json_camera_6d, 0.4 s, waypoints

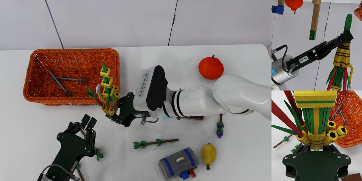R -60 54 677, -76 13 64, 26 -84 48, 24. L -103 69 564, 44 -85 30, -88 -33 35, 11. Camera 764, 0 -50 -87
{"right": {"position": [-0.060, 0.054, 0.677], "rotation": [-0.598, -0.532, -0.600, 0.264, -0.837, 0.479], "gripper": 0.024}, "left": {"position": [-0.103, 0.069, 0.564], "rotation": [0.195, 0.413, 0.890, -0.876, -0.335, 0.347], "gripper": 0.011}}

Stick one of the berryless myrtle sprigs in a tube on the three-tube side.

{"right": {"position": [-0.019, 0.041, 0.605], "rotation": [-0.627, -0.325, -0.708, 0.037, -0.920, 0.389], "gripper": 0.000}, "left": {"position": [-0.091, 0.068, 0.600], "rotation": [0.435, 0.674, 0.598, -0.802, -0.013, 0.598], "gripper": 0.019}}
